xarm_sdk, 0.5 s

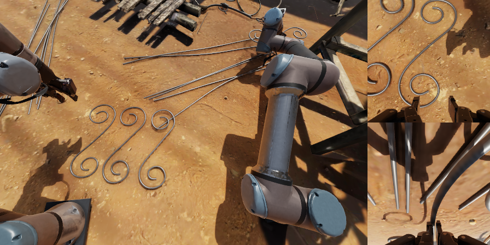R 955 -730 57, 42 -66 -62, 84 54 0, 7. L 455 405 173, -6 -3 -100, -5 100 -3, 45. Camera 117 -8 673, 38 -7 -92, -8 -100 4
right.set_servo_cartesian([954.8, -729.8, 56.6, -179.5, 51.8, 123.0])
right.set_gripper_position(66)
left.set_servo_cartesian([454.9, 405.2, 173.4, -178.2, -3.4, -177.0])
left.set_gripper_position(435)

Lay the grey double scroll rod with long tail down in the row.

right.set_servo_cartesian([891.1, -556.3, 88.3, -179.7, 51.9, 145.2])
right.set_gripper_position(1)
left.set_servo_cartesian([505.6, 268.0, 171.4, -177.0, -9.0, -162.4])
left.set_gripper_position(436)
